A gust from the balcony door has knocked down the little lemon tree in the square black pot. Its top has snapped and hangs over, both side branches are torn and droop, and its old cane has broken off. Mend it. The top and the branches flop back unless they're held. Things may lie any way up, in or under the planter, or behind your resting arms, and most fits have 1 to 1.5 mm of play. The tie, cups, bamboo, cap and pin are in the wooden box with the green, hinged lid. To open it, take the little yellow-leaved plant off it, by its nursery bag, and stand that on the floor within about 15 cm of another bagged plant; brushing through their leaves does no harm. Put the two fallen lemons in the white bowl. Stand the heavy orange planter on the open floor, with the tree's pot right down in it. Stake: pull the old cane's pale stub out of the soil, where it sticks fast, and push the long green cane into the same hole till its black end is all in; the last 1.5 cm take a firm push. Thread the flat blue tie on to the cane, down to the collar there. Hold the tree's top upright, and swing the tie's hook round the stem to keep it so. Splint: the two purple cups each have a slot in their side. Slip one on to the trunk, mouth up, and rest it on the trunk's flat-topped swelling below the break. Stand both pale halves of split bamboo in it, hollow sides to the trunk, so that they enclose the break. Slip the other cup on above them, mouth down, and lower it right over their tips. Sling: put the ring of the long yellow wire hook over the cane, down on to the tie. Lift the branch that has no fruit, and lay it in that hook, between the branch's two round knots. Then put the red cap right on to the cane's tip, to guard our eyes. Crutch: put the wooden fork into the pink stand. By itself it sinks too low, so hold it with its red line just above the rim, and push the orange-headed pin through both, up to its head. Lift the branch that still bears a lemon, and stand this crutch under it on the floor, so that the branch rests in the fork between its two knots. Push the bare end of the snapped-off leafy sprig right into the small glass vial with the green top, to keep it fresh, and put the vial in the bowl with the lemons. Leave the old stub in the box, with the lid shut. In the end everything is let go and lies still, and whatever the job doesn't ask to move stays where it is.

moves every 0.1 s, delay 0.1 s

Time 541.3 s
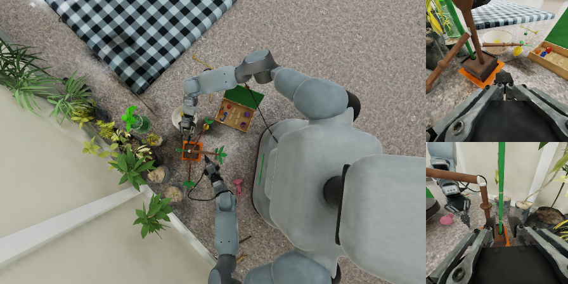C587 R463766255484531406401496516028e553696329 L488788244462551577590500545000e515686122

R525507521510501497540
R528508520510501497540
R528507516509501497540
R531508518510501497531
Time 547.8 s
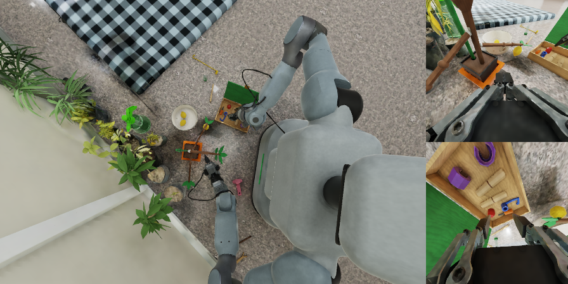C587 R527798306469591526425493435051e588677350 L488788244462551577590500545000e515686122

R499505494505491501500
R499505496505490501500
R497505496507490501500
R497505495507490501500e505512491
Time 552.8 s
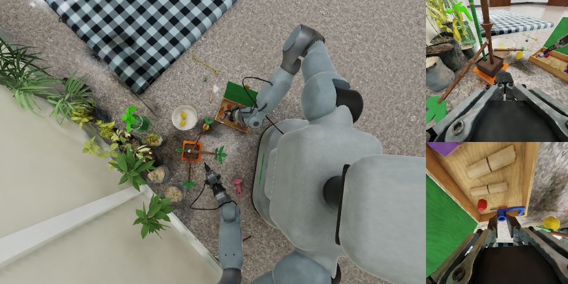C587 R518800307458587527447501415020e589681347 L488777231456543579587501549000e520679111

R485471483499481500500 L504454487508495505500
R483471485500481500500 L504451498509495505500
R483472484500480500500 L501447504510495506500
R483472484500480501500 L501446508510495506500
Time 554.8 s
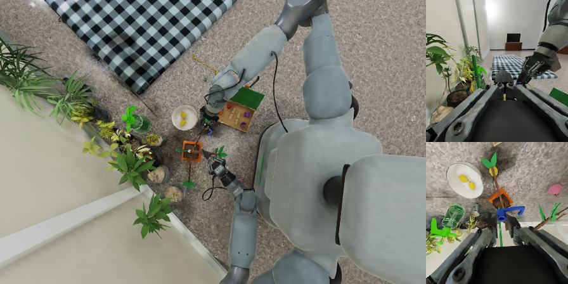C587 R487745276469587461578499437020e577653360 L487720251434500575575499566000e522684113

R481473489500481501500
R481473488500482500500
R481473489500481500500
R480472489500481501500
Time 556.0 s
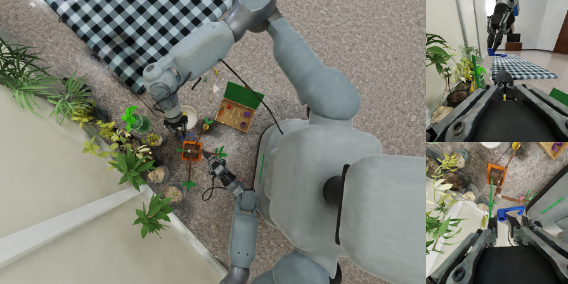C587 R468712259510586450598500520020e534642348 L487720251434500575575499566000e522684113

R481474490501481500500
R483479490500485500500
R486483491500488500500e475473478
R492493491500491500500e482473482
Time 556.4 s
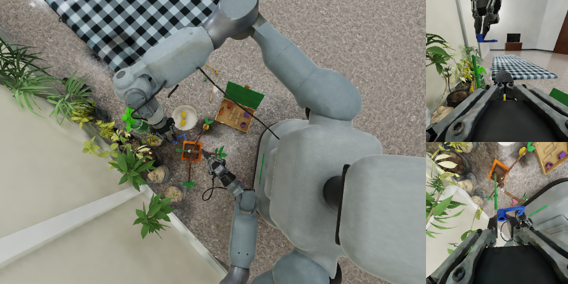C587 R462702254523586455589500545020e521635339 L487720251434500575575499566000e522684113

R494502494502493501500
R500511494501496500500
R503513494
R504514496e498485497
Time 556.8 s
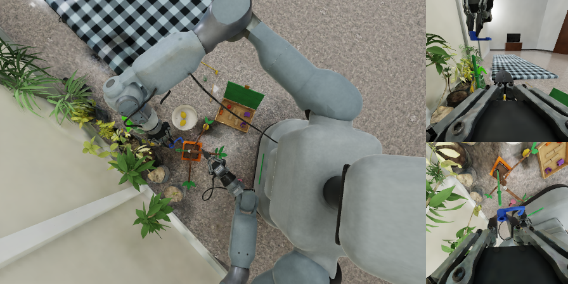C587 R461702251525587457585501552020e516629333 L487720251434500575575499566000e522684113

R504511496e498480496
R503508500
R503507498
R503507497
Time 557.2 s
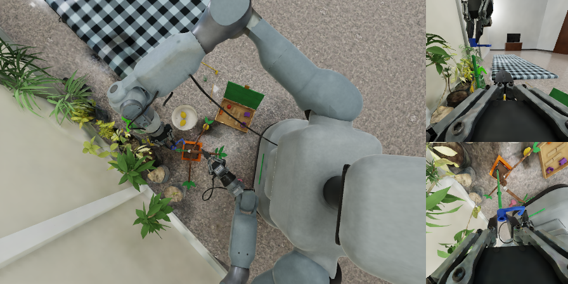C587 R461706249525587458585501552020e515625332 L487720251434500575575499566000e522684113

R503509497e497489495
R503508497e497486494
R502504501
hold
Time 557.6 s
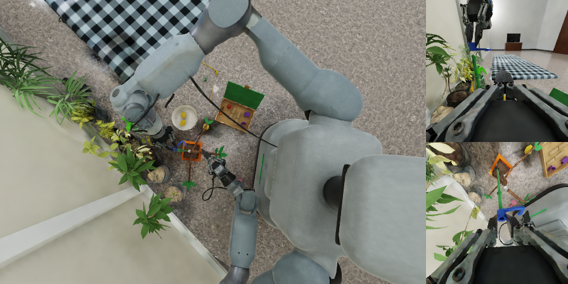C587 R462709248526587458585500552020e514622331 L487720251434500575575499566000e522684113

hold
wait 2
R502501497
R503501495501499501500
R502500496
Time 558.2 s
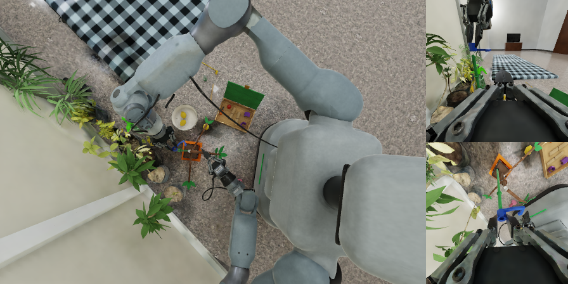C587 R463709248526587458585501553020e514622331 L487720251434500575575499566000e522684113

R501500499e499493497
Re500494498
hold
hold
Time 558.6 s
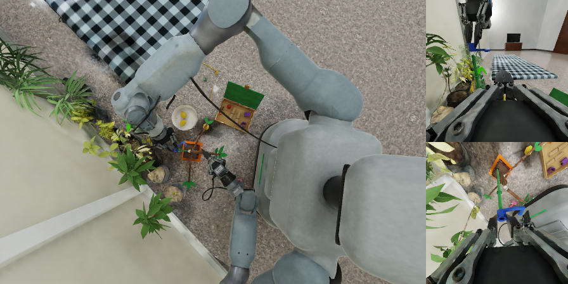C587 R463709247525587459585501553020e514620330 L487720251434500575575499566000e522684113

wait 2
R500504500
R499507500
R500507501
R500507502e498494496
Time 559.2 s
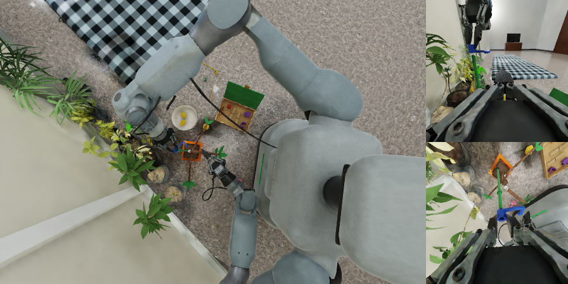C587 R463710247525587459585501553020e514620330 L487720251434500575575499566000e522684113

R499508501e498492495
R499506502
R499505502
R499506501
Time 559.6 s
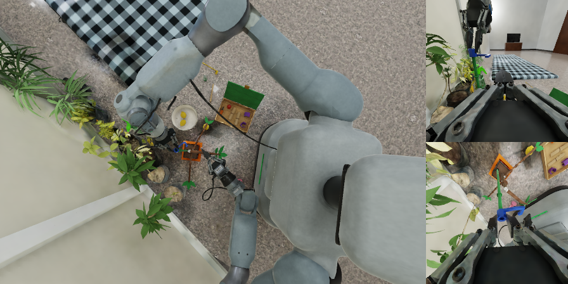C587 R463713247525587459585501553020e513619329 L487720251434500575575499566000e522684113

R500506501
R500504501e499495497
Re499494497
R499500502
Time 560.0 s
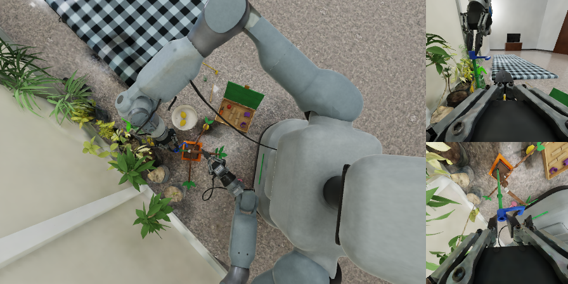C587 R463714247526587459585501553020e513619328 L487720251434500575575499566000e522684113

hold
hold
R500511500
R501520500
R503518501
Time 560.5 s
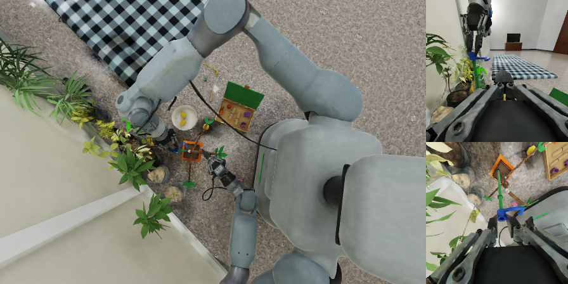C587 R463716247525587458585501553020e513619328 L487720251434500575575499566000e522684113

R502515501
R499515500
R501516501
R501512501
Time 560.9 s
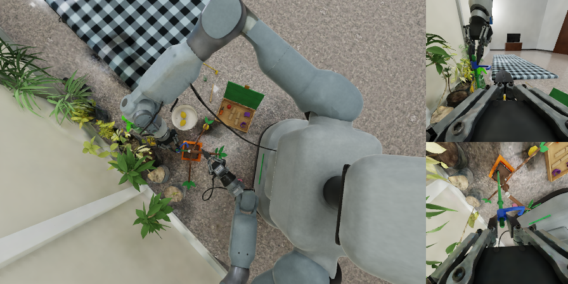C587 R463722247525587458585501553020e512621327 L487720251434500575575499566000e522684113

R500510501e497500496
R500509500e497499495
R500508501
R500507500
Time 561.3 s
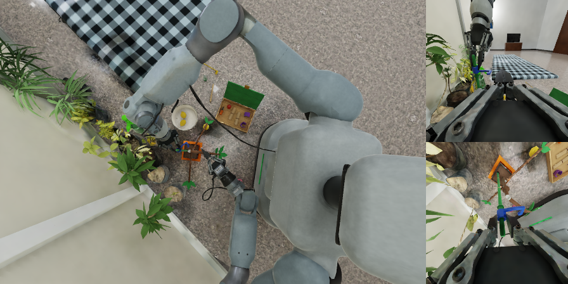C587 R463726247525587459585501553020e511622326 L487720251434500575575499566000e522684113

R501509500
R501507500
R501504500
hold
